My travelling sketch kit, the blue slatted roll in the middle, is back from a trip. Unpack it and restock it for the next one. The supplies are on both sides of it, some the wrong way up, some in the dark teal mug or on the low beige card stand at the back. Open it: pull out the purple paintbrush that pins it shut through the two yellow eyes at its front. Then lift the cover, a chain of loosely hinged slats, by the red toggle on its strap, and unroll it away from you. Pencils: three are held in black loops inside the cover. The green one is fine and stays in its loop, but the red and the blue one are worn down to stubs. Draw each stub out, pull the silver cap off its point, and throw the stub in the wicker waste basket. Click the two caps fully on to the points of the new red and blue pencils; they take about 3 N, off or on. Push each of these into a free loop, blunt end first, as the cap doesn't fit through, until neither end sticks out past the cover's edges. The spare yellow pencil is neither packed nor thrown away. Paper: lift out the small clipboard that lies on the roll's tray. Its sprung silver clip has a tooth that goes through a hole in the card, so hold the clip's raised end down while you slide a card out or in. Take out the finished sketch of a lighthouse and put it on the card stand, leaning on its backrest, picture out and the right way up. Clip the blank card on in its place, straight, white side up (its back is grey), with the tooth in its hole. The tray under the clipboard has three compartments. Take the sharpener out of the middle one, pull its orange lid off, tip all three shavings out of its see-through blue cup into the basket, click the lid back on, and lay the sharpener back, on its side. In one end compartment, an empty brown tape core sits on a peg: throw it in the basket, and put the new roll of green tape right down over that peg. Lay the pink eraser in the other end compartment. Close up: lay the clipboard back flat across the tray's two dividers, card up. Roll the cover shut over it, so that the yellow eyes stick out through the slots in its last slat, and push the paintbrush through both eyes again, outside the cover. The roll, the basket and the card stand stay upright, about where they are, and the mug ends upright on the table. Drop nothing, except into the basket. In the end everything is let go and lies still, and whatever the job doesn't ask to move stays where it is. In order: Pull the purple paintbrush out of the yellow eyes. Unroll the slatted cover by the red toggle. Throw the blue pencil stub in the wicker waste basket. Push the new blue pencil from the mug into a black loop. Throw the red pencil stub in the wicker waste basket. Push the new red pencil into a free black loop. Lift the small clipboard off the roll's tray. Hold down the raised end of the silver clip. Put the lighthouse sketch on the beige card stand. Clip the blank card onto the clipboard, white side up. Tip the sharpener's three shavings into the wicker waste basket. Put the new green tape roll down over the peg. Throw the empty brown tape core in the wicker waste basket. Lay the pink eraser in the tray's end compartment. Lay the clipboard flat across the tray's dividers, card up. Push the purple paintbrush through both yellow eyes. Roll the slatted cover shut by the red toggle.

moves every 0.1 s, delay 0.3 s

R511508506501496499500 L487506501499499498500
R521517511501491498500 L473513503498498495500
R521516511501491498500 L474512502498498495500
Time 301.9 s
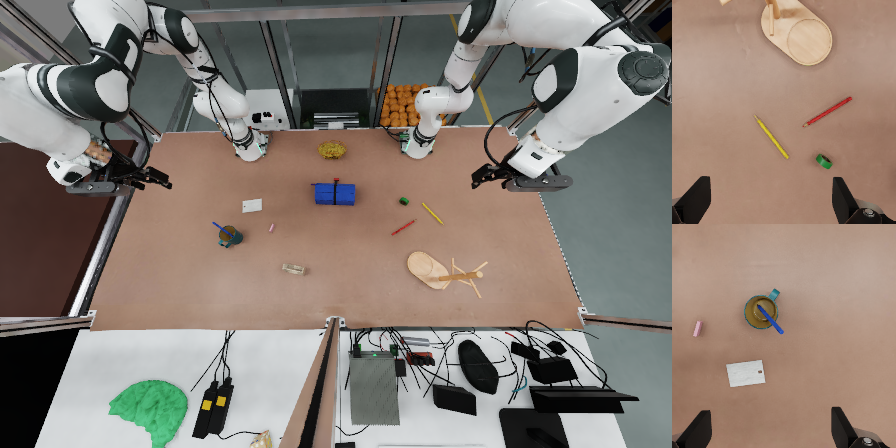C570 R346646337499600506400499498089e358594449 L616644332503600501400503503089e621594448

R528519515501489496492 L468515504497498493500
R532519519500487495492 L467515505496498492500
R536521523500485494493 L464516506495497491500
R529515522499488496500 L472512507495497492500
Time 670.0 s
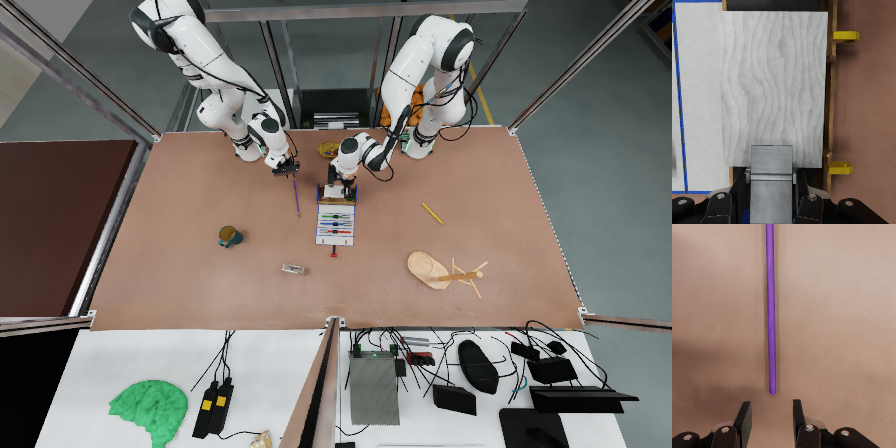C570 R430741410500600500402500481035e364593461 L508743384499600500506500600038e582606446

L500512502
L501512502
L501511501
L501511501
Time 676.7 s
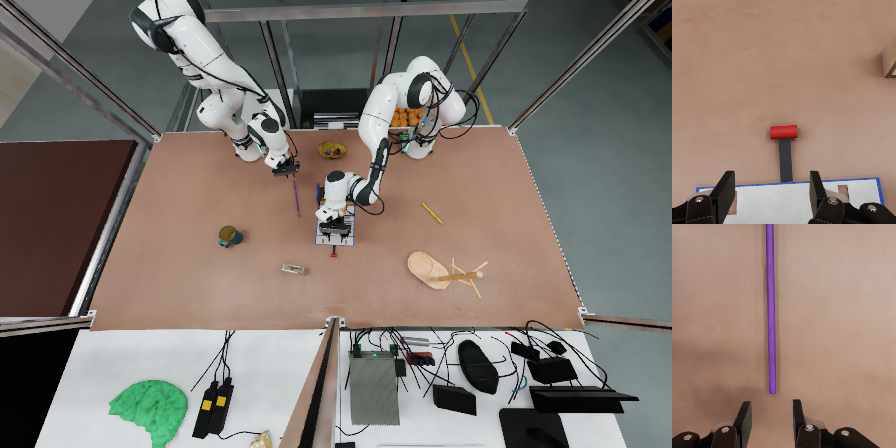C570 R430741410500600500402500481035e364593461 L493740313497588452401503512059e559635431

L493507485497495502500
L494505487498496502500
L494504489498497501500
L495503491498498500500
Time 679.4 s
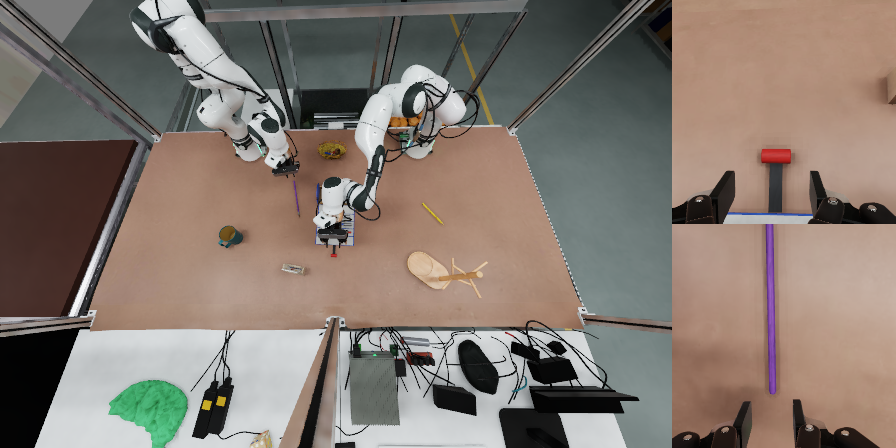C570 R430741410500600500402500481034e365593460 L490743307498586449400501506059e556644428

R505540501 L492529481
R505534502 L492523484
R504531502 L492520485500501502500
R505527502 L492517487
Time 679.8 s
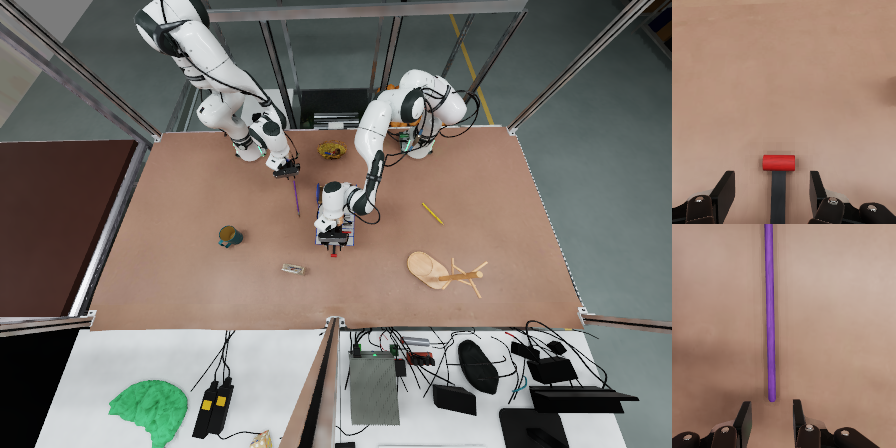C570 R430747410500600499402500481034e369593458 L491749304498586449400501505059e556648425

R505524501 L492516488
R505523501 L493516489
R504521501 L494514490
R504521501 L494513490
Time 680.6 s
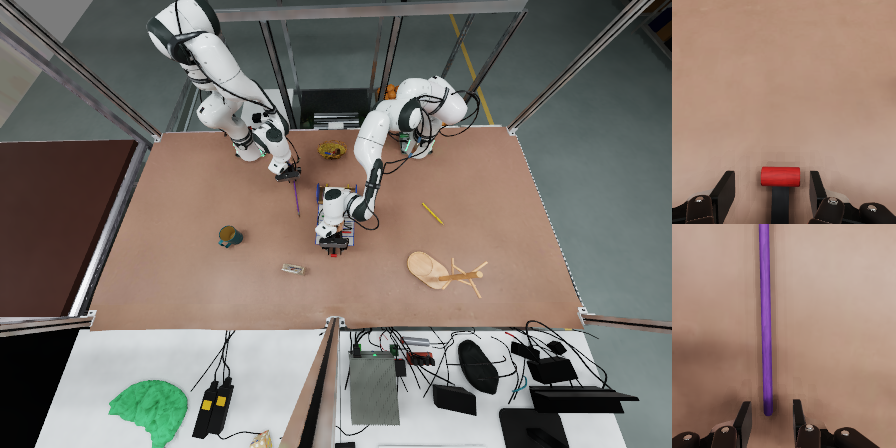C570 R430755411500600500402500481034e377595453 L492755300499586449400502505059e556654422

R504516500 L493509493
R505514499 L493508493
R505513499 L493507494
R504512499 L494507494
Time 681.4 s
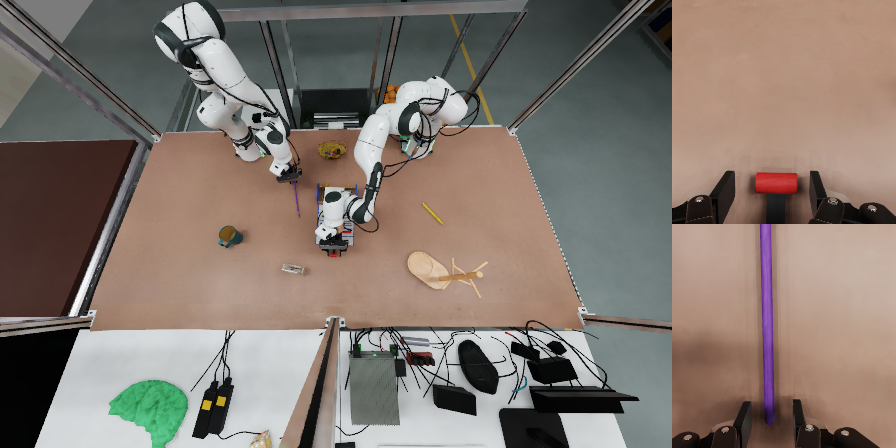C570 R430759411500600499402500481034e382597451 L491758299498586449400500505059e556657420

L498498501
R499499501 L499498501
R499499502
R499499502
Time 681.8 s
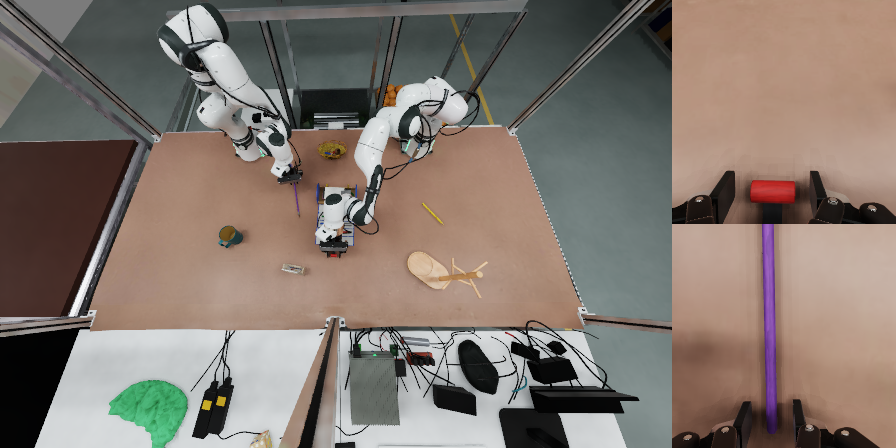C570 R431760410500600499402500481034e384598450 L490759297497586449400499505059e557659419

R499499502
R499499502 L501499501
R499499502 L501500502
R499499502 L502500502
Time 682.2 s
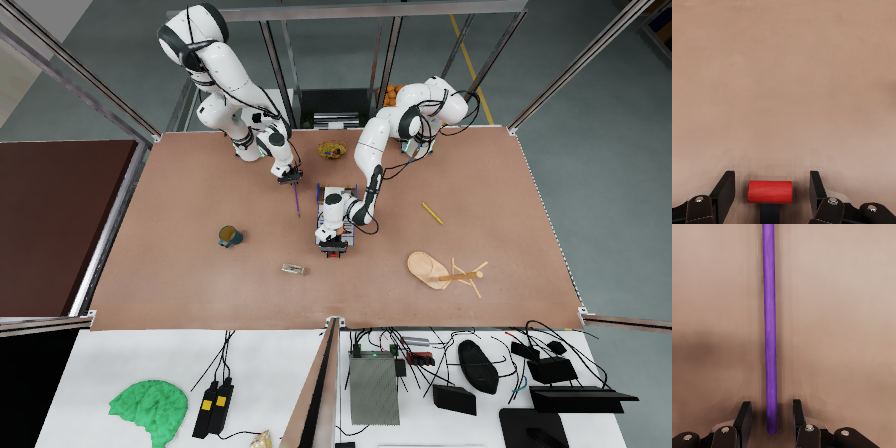C570 R431760410500600499402500481034e384598450 L490758297496586449400499506059e557659419

R499499502 L502500502
R499499502501501500465 L502500502500500499460
R499499502501501500465 L502500502500500499460
R499499501500500500467 L502500502500500499460
R496500501500500501484 L502500502500500499460
R497499501500500501493 L502500502500500499468
R497499501500500501493 L502500502500500499468
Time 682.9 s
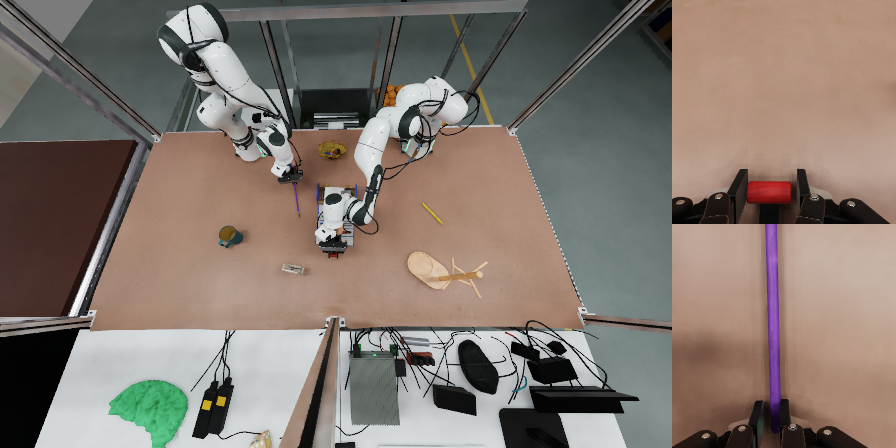C570 R431760411501600500402500481007e384598450 L490758297496586449400499506032e557659419

R497499501500500501493 L502500502500500499468
R497499501 L502500502
R497499501 L502500502
R497499501 L502500502
R497499501 L502500501
R497494500 L506492509
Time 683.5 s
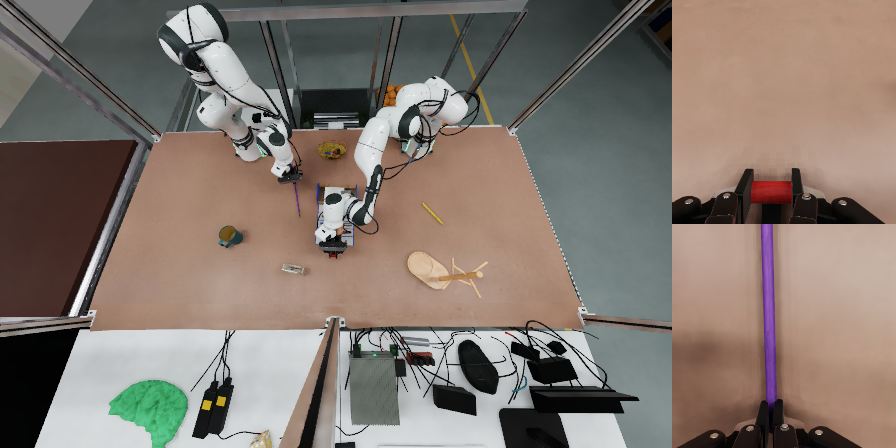C570 R431760411500600500402500481007e383598450 L490758297496586449400499506032e557659419

R498489500 L510484516501498499490
R497478499501498500493 L511474523
R497467498501496499493 L510467527
R495463496503490498493 L508462531
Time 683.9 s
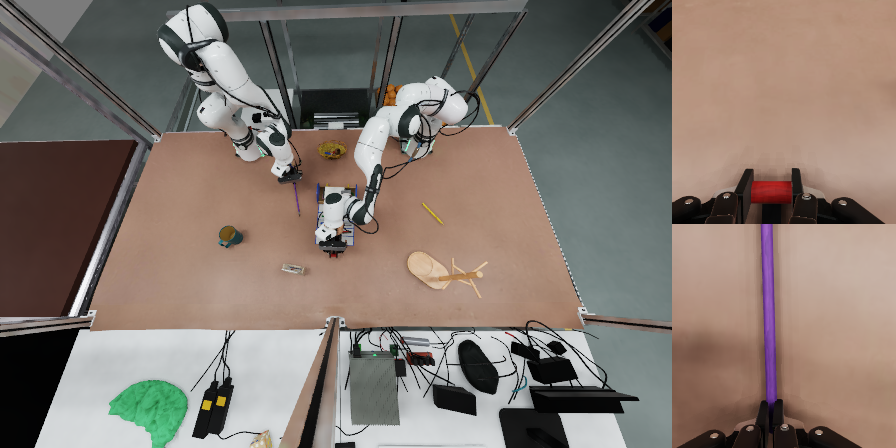C570 R430760411499600500402499480007e382597450 L490758299497586449400500506032e556656421

R492463492504484497493 L508460534
R491469491504483497493 L507465530
R490473490504482496493 L507464529
R490476490504482496493 L506465529
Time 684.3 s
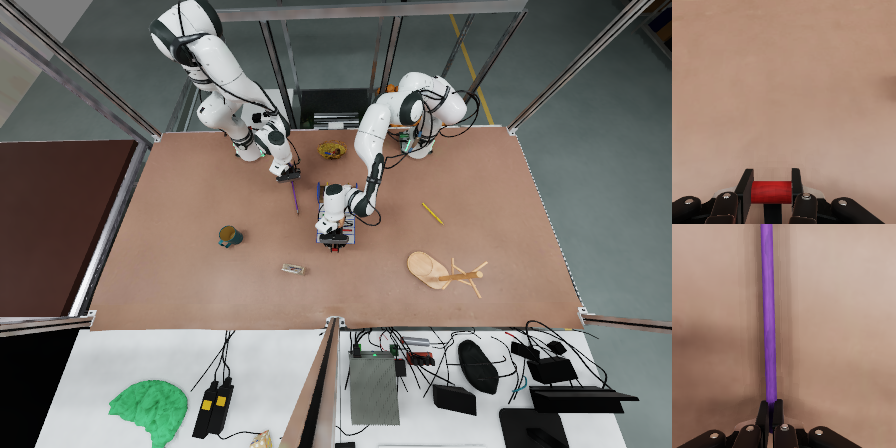C570 R427754412495600504404497473007e377595453 L492748306498586449400501506032e556646427

R491478491504482497493 L506466527
R491479491505482496493 L506464528
R492480490505481496493 L506462529
R493481489504482496493 L506462527
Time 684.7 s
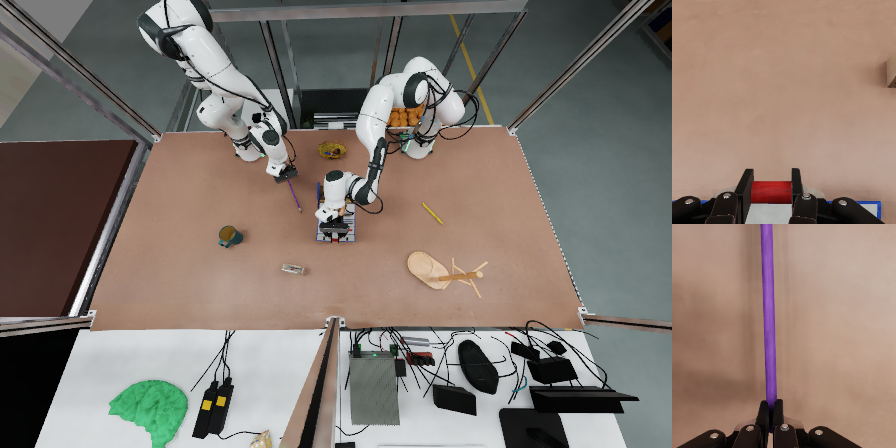C570 R422748411493599509410498456007e370594456 L493738316497587450400500506032e557635436

R495483488505482494493 L505461528
R497485488505482493493 L505460529
R499487488505483493493 L505461527
R500489489506483492493 L505460528
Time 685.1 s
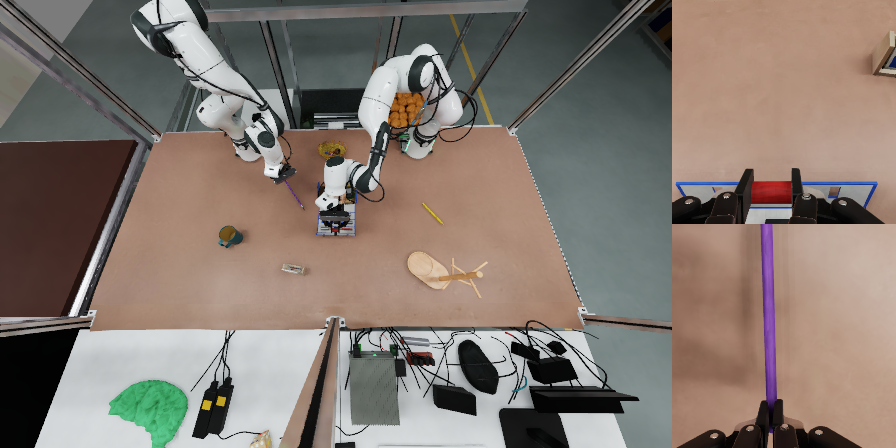C570 R416745411491599515419502441007e366593457 L493729326497587450400500506032e560625444

R501490490507483491493 L505459529
R502491491506484491493 L504460527
R502493490506484491493 L503458528
R502495490506483491493 L503457528e533471513
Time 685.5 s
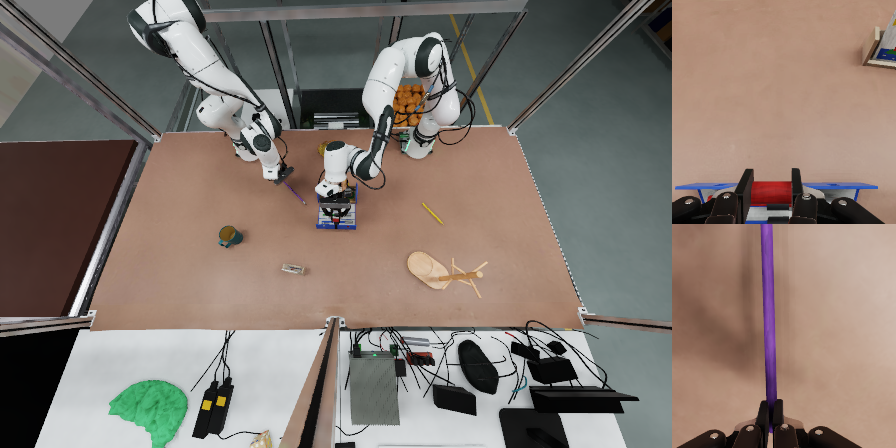C570 R413744410491598519430507429007e364593458 L494722335497587450400500506032e564618451

R503496490506484491493 L503458526e534472511
R503499489506484490493 L503456527
R503503489506484489493 L503454527499499501490
R503505488506485489493 L502454525
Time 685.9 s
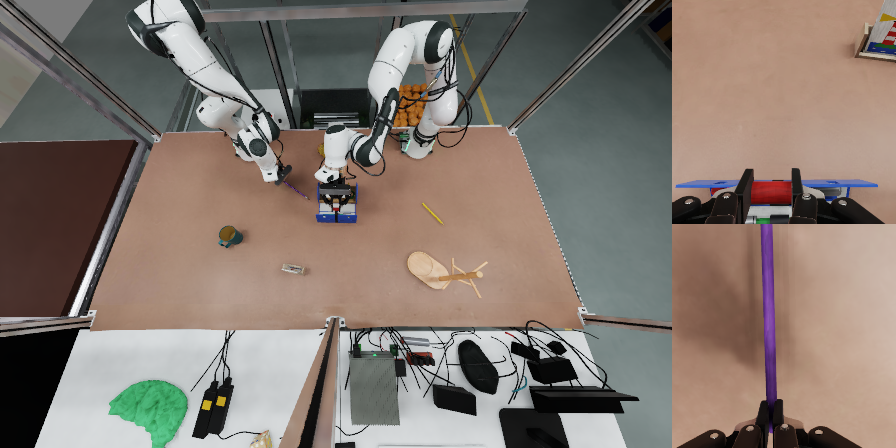C570 R409744411492596526445517418007e363593457 L494712347498587451400500505032e572610458

R502510488506485489493 L502457528
R501514488506484489493 L501459531498500502490
R502517488505485489493 L501462530498500502490
R502518487505485489493 L500466533498500502490
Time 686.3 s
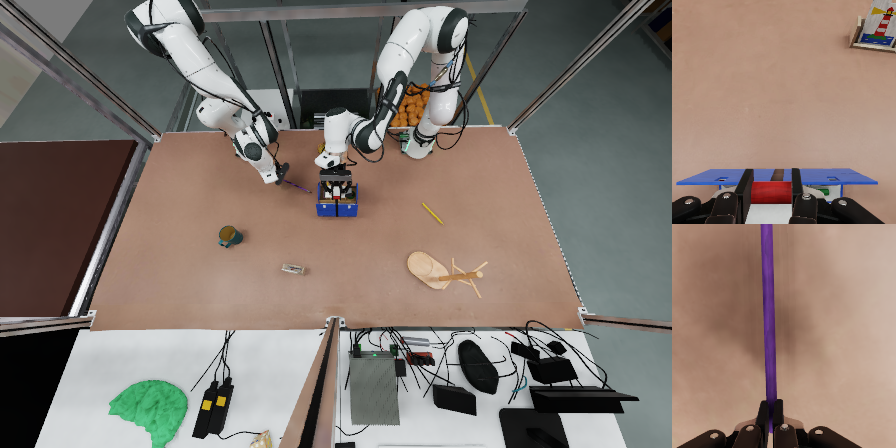C570 R407744412496595532461528412007e363593456 L495704358498588452400500505032e581603461

R502519486505485489493 L500469534498499503490
R503518484504486490493 L499472531498499503490
R503516483503488491493 L498477532497499503490
R504515483503490492493 L498480532496499502490
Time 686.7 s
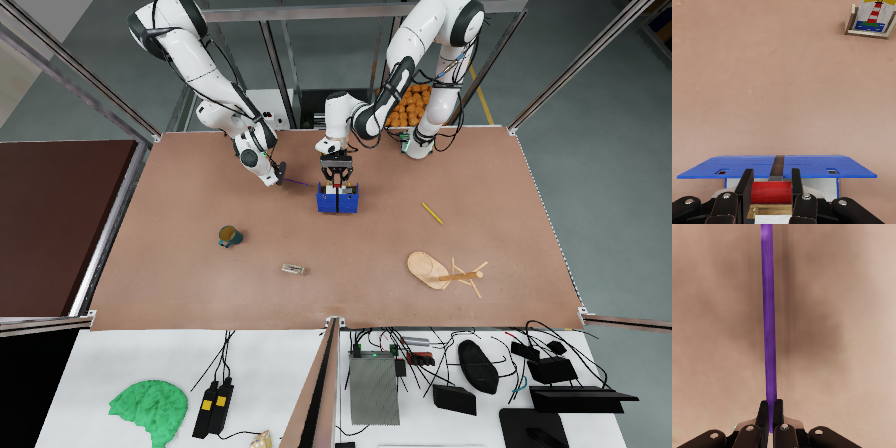C570 R405748414499593537476536410007e366594453 L496700369498588453400500506032e590599462

R505512484502492493493 L497481527496499502490
R506509484501495495493 L496486527496498502490
R508507483500498496493 L496489526495498502490
R509505484500499496493 L495490523494498502490
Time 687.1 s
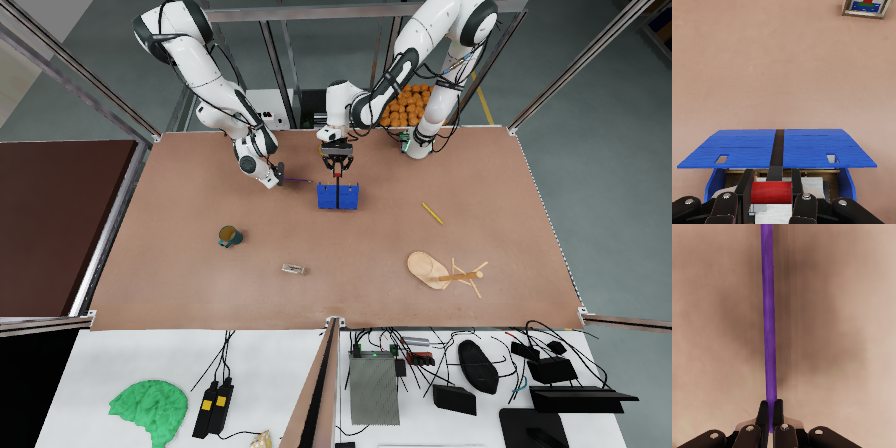C570 R404751414500591542492542410007e370595450 L497701385497588453400501507032e598596460

R509504484500500496493 L494495523493498502490
R509504484500500497493 L492500522493497502490
R507504486 L491500518493497502490
R505504491 L490505515493497503490
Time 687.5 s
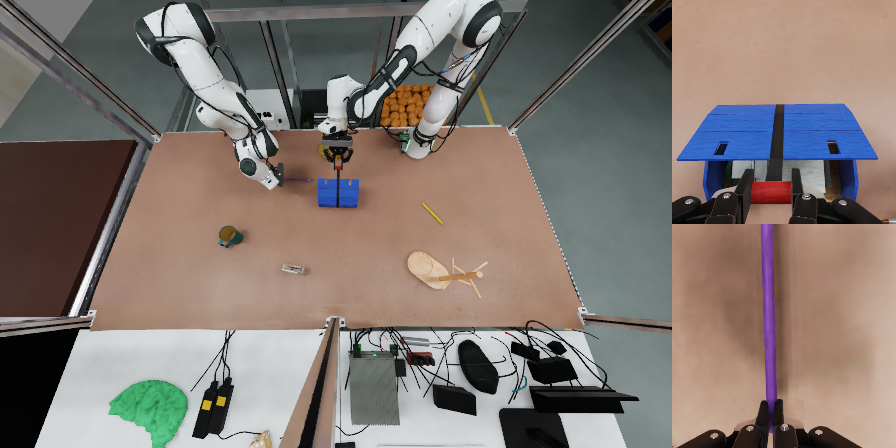C570 R404752413501590543494543410007e372595448 L498705397498588453400501507032e601595460

R503504496 L489510512493497503490
R501502500 L488512508493497503490
L487518505492497503490
R500498501 L485523504492497503490e472509516
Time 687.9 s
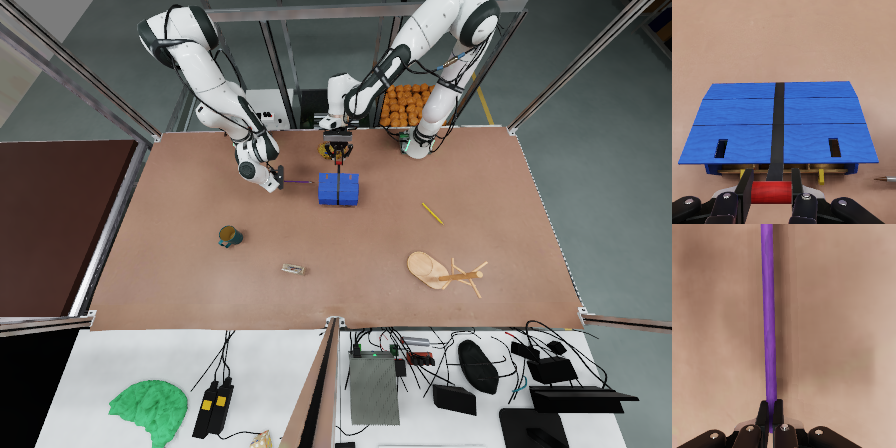C570 R405753410502590543495543410007e374596446 L499712408499588453400502507032e600595462

R500497501 L483524502493498503490e470510516
R500497501 L483528500493498503490
R500497501 L482530496494498504490
R500497501 L482530495495499504490
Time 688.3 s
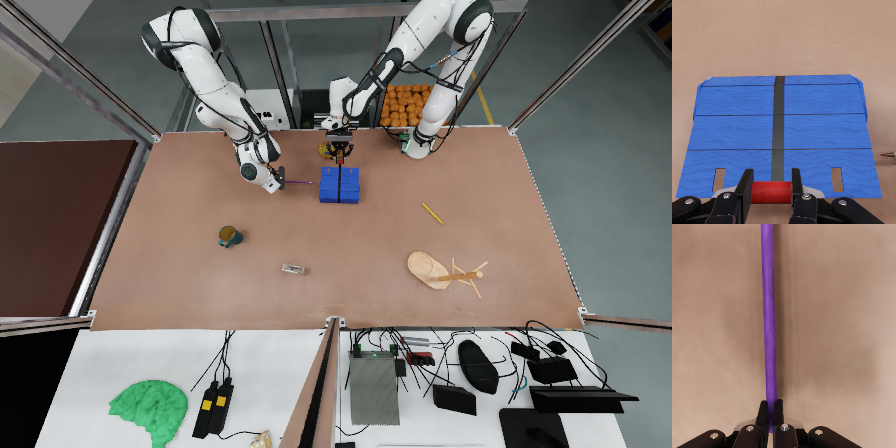C570 R405754410501590543495543410007e375597445 L500722416499588452400502507032e596596466

R500497501 L481533493495499504490
R500497501 L480536492496498504490
R500497501 L478529490496498504490
R500497501 L478531488497498504490
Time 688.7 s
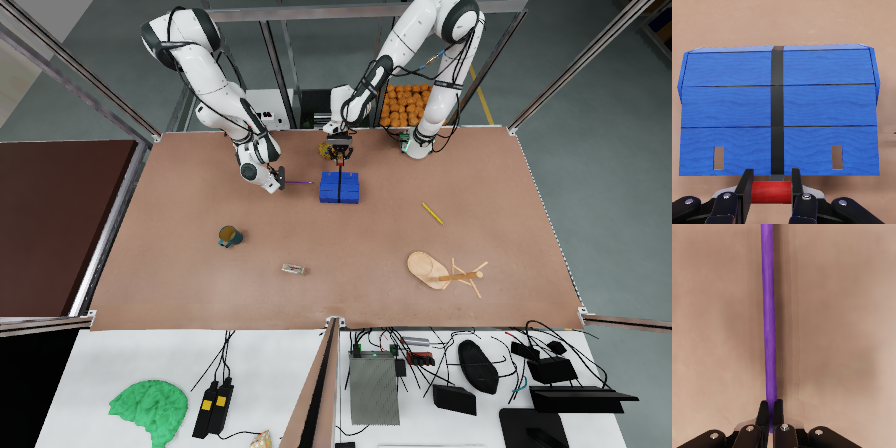C570 R405754410501590543495543410007e375597445 L501734420499587451400503507032e589599470

R500497501 L478534487497498504490
R500497501 L479532484498498504490
R500498502 L479529482498497503490e464525502
R499499502 L480524480498497503490
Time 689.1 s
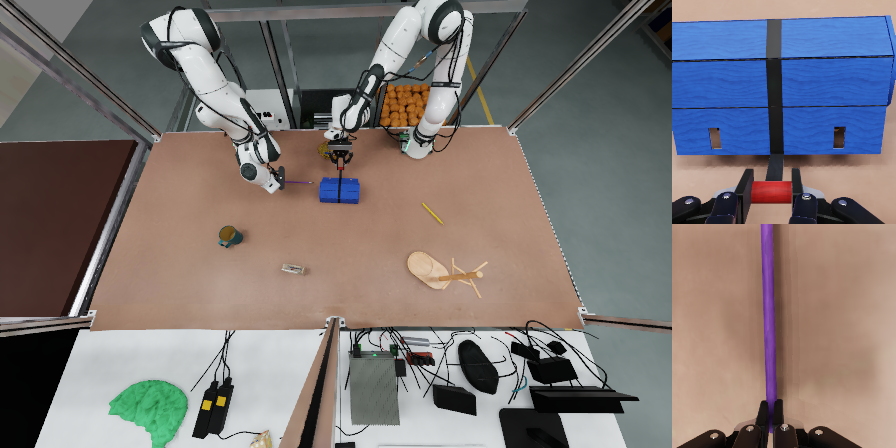C570 R406754410502590543495543410007e375597445 L501743420498587450400503508032e582603474

R498500503 L480519479498496503490
R498501503 L480513479498497503490
R498501502 L480510480497497504490
L480508482497497504490
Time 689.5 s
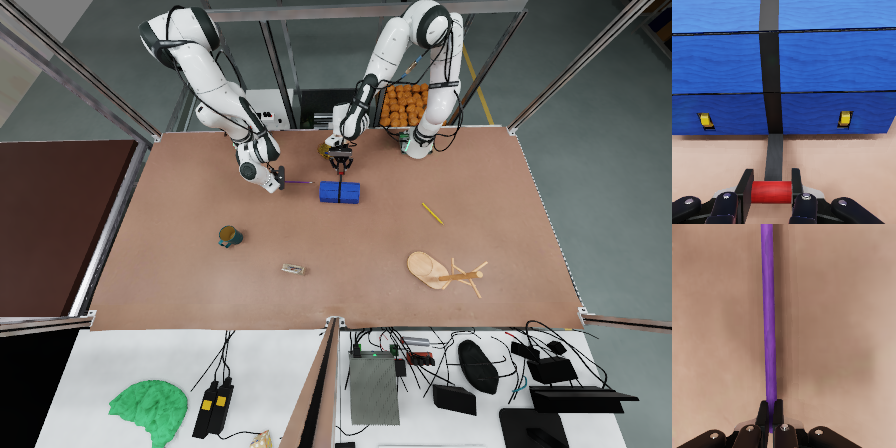C570 R406753409502591542495543410007e374596446 L501753418498587451400503509032e575608476

L480508483497497504490
R509502496 L480505484497497504490
R518505494501501501493 L479503485497497504490
R525505492 L479501485498497504490
